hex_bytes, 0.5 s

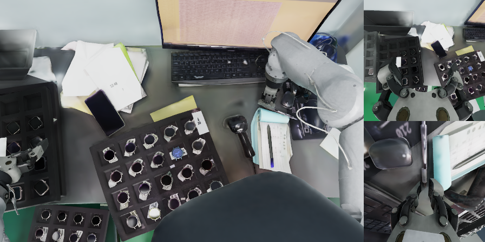R 309 986 366, 4 95 -30, -41 -26 -87, 18. L -391 679 154, -6 57 82, 100 0 7, 121. Camera 1002, 0 96 29, 100 0 0

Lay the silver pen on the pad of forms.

7FD7FA86F800800800FFF800800800800800800000
